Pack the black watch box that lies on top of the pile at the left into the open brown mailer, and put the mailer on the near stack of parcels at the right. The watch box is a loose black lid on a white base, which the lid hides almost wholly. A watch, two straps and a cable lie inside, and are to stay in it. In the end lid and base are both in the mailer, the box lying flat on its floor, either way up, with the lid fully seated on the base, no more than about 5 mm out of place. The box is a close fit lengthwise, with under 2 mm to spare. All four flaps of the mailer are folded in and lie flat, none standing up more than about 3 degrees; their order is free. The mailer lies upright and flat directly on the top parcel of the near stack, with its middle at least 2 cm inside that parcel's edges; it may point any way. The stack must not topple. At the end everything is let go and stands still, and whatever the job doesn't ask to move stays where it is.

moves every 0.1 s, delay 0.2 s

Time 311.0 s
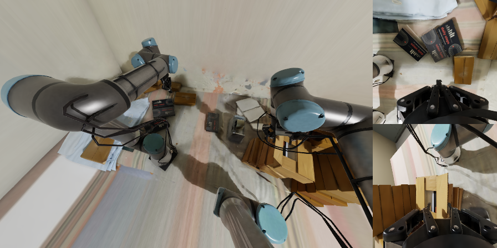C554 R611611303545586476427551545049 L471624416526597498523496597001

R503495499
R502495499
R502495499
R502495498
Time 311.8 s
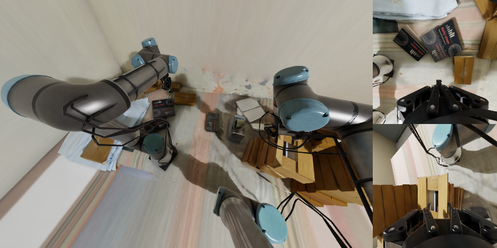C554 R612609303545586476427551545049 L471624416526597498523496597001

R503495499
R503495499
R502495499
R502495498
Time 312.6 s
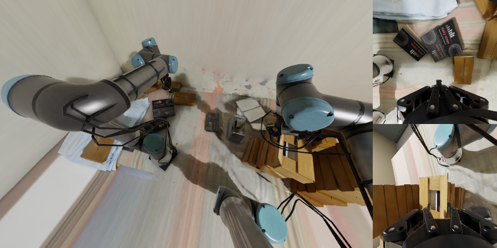C554 R613608302545586476427551545049 L471624416526597498523496597001

R502495499
R503495499
R503495499
R503495498
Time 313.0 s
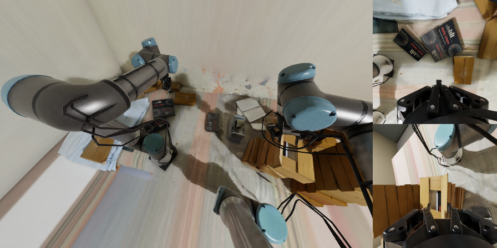C554 R613607302545586476427551545049 L471624416526597498523496597001

R502495498
R502495498
R502495498
R502496499
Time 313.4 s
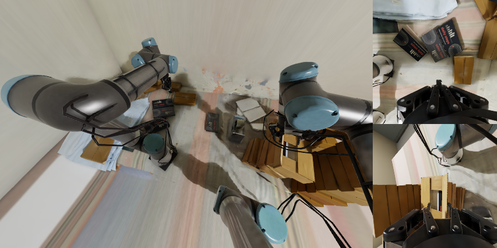C554 R614606301545586476427551545049 L471624416526597498523496597001

R501497499
R501498500
hold
hold
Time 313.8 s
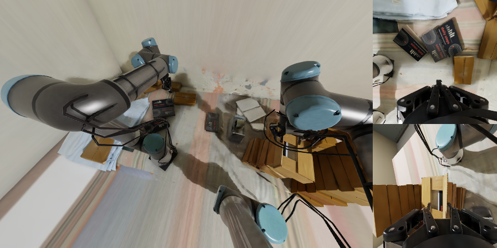C554 R614605301545586476427551545049 L471624416526597498523496597001

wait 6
R504500497501500503500
R509499494503500507500
R514499491505500510500
R517499490507500512500
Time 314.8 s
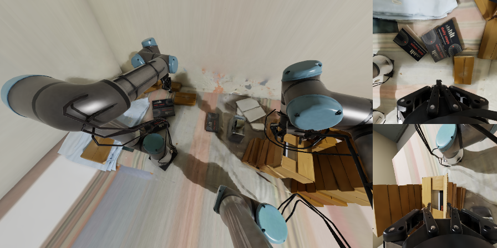C554 R615605301544587476426550545049 L471624416526597498523496597001

R516499491507500511500
R516502491507500511500
R516505491507499511500
R517508490508499512500
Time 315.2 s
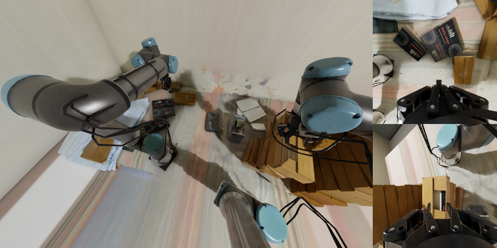C554 R619604299535592481422540548049 L471624416526597498523496597001

R517509490508499513500
R515509491507499511500
R513510493507500511500
R511511494506500510500
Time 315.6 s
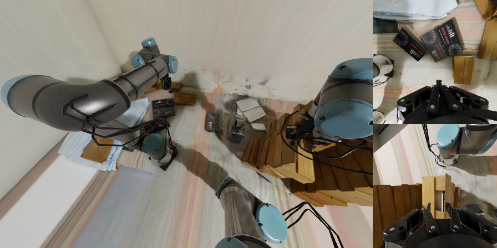C554 R623606296525596487418528550049 L471624416526597498523496597001

R510513495506500510500
R509513495505500509500
R508513496505500509500
R507512496505500508500
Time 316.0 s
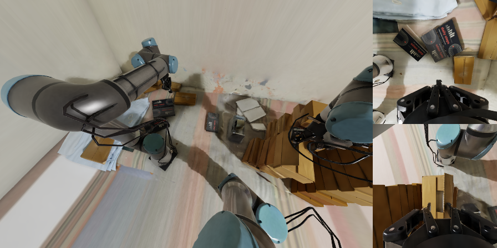C554 R625608295518598492416520551049 L471624416526597498523496597001

R506511496504500507500
R504509497504500506500
R503509498503500506500
R502509498503500506500
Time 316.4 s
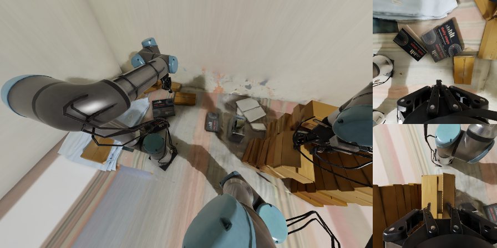C554 R627611294512599496415513552049 L471624416526597498523496597001

R502509499503500506500
R502509499503499505500
R502508499503499505500
R502508499503499505500
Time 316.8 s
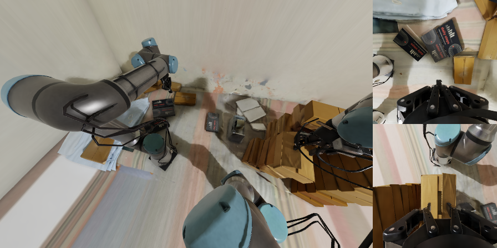C554 R628612293508600498415507552049 L471624416526597498523496597001

R501507499502500504500
R501506499502500504500
R501506500502500504500
R501506500502500503500
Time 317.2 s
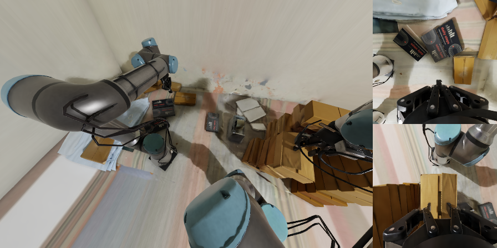C554 R628614293504600501414503551049 L471624416526597498523496597001

R501506500502500503500
R500506500501500503500
R500506499501500503500
R500506499501500504500
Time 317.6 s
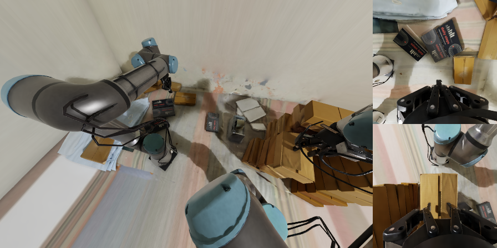C554 R629615293502600502414500551049 L471624416526597498523496597001

R500506499502500504500
R501506499502500504500
R501506500502500503500
R501505500
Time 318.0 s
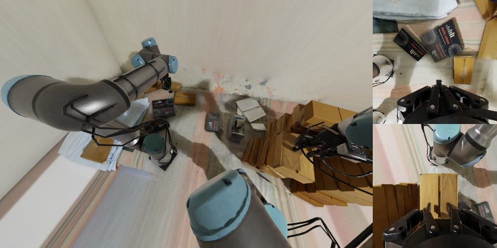C554 R629616293499600503414498551049 L471624416526597498523496597001

R500504500
R500503500
R500502500
hold
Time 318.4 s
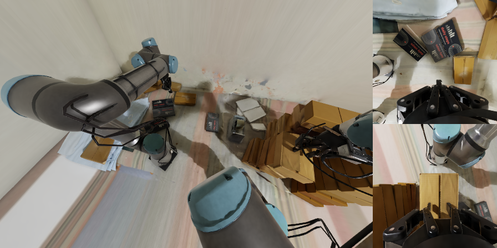C554 R629617293498600505414496551049 L471624416526597498523496597001

hold
hold
hold
hold
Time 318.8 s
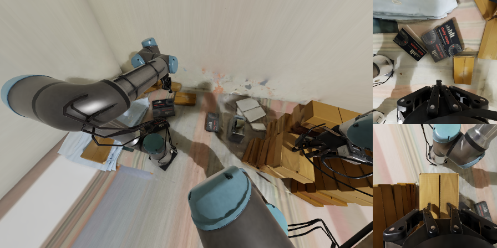C554 R629617293497600505414495551049 L471624416526597498523496597001

R500501500
hold
hold
hold
hold
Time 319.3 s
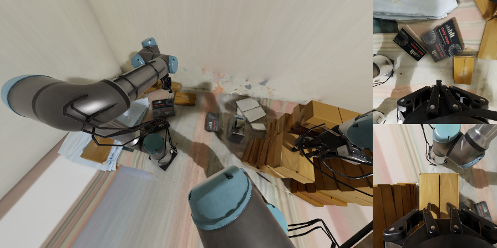C554 R629617293497600505414495551049 L471624416526597498523496597001

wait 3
R499505500
R499506500
R499506500
R500505500
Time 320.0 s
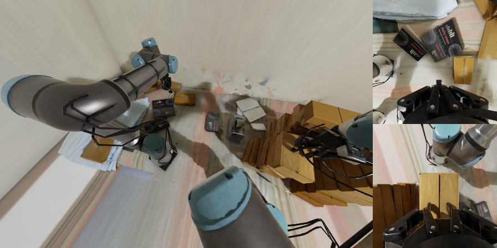C554 R629618293497600505414495551049 L471624416526597498523496597001

R500504500
R500503500
R500503500
R500503501
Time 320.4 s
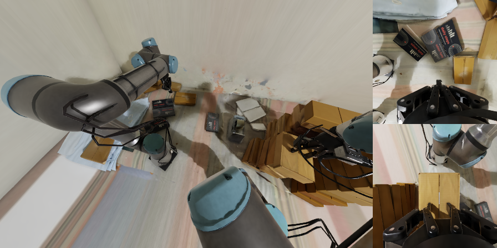C554 R629619293497600505414495551049 L471624416526597498523496597001

R500503501
R500503501
R500502500
R500502500
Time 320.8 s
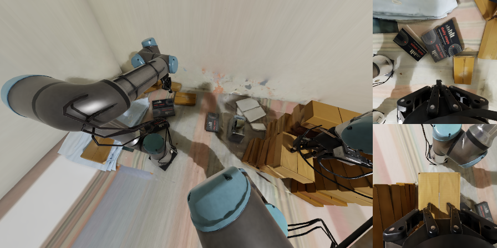C554 R629620293498600505414495551049 L471624416526597498523496597001

hold
hold
R500500500
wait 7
R500491500
R500483500
R498467500
R496453500
R489442498500500500518
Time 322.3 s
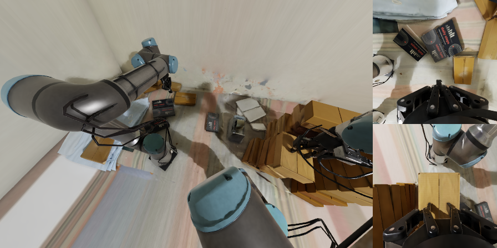C554 R629618293497600505414495551049 L471624416526597498523496597001

R482434497500500500518
R478433497500500500532
R476435496500500500532
R479445497500500500524
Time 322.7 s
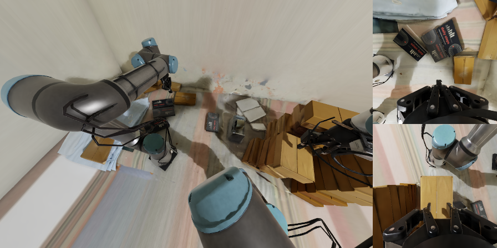C554 R626604292497600505414495551063 L471624416526597498523496597001

R482454497500500500520
R487468498500500500508
R492480498500500500506
R496489499
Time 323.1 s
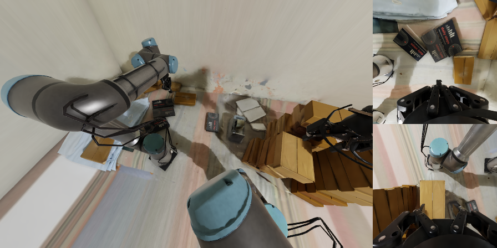C554 R621591292497600505414495551087 L471624416526597498523496597001

R498494499
R499497500
hold
hold
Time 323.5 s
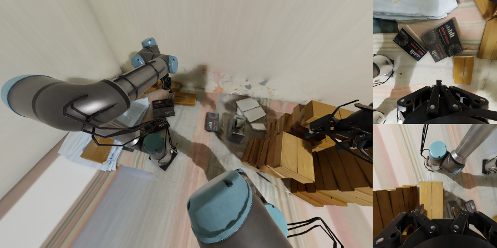C554 R620589291497600505414495551087 L471624416526597498523496597001

hold
hold
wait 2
L500500500500500500540
L500500500500500500540
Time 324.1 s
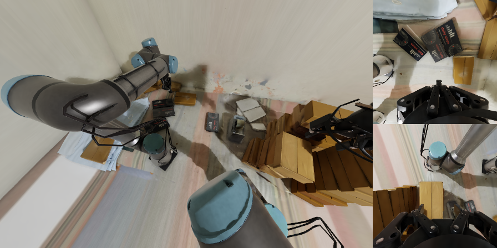C554 R620589291497600505414495551087 L471624416526597498523496597001

L500500500500500500540
L500500500500500500540
L500500500500500500540
L500500500500500500540
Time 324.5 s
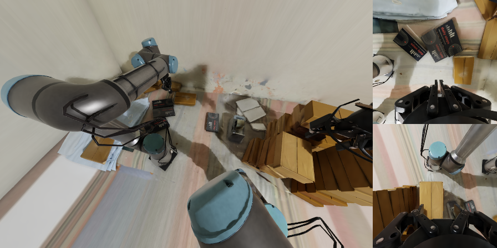C554 R620589291497600505414495551087 L471624416526597498523496597023

L500500500500500500540
L500500500500500500540
L500500500500500500540
L500500500500500500532
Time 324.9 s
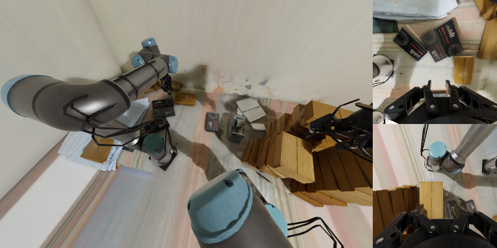C554 R620589291497600505414495551087 L471624416526597498523496597056

L500500500500500500519
L500500500500500500509
L500500500500500500505
hold
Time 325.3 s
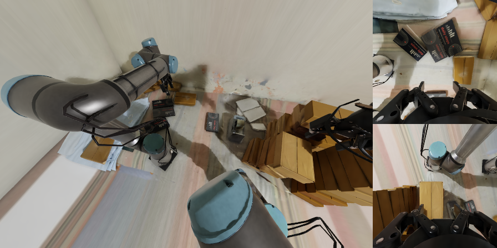C554 R620589291497600505414495551087 L471624416526597498523496597086

hold
hold
hold
hold
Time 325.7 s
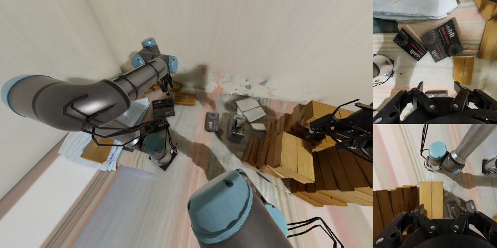C554 R620589291497600505414495551087 L471624416526597498523496597088

hold
hold
hold
hold
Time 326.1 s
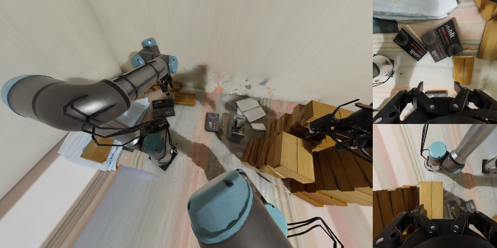C554 R620589291497600505414495551087 L471624416526597498523496597088

hold
hold
hold
hold
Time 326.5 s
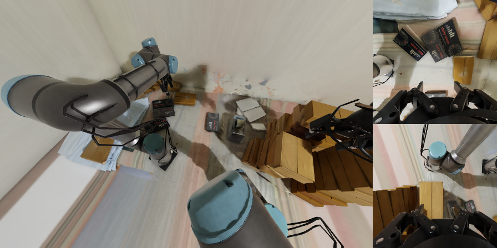C554 R620589291497600505414495551087 L471624416526597498523496597088

hold
hold
hold
hold
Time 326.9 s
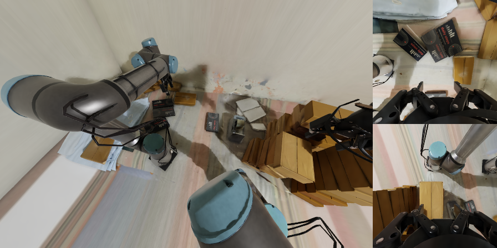C554 R620589291497600505414495551087 L471624416526597498523496597088

done
